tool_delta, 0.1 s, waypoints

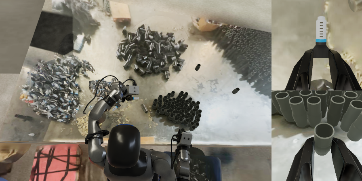R 243 963 199, 14 43 89, 99 1 -16, 20. L -41 975 404, 37 93 1, 2 0 -100, 21. Camera 990, -1 91 42, 100 1 0

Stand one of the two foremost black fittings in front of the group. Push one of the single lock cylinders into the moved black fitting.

R519498479504500498490 L521512466507495529488
